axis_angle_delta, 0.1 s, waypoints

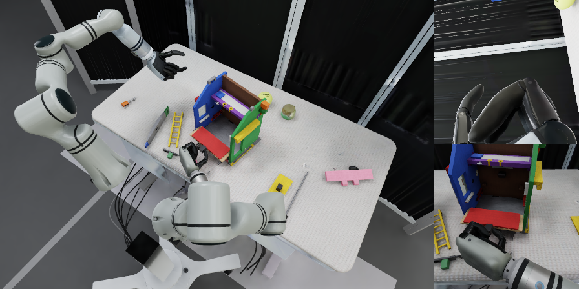R 311 35 64, 86 -6 -51, 4 100 -5, 17, tips -15 99 106, -32 116 132, -29 87 77, -41 86 60, -60 81 54. L 518 271 235, 87 -49 7, 12 7 -99, 69, tips 22 82 125, 43 139 142, 36 84 80, 48 85 63, 64 81 53. Camera -136 -338 976, 46 31 -83, 57 -82 0

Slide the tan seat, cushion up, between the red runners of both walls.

right position: 0.6 -0.2 0.1; rotation: -0.92 0.37 0.16 1.0; gripper: 0.0; thumb: 0.0 0.0 0.0; middle: 0.0 0.0 0.0
left position: 0.0 0.0 0.0; rotation: -0.56 0.69 0.46 0.1; gripper: 7.5; thumb: 0.0 0.1 -0.1; index: 0.0 0.0 0.0; little: 0.0 0.0 0.0
